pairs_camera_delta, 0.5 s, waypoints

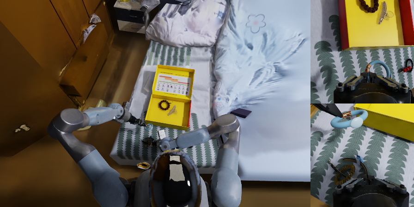R -4 287 1261, -25 15 96, 94 -17 28, 3. L -78 164 1229, 57 41 71, 79 -6 -61, 8. Camera 1267, -2 -50 -87

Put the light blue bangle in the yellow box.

R: grip=-3 | L: position x=+124 y=-62 z=+33 rotation rx=+5.3 ry=+1.6 rz=+6.1 grip=-8
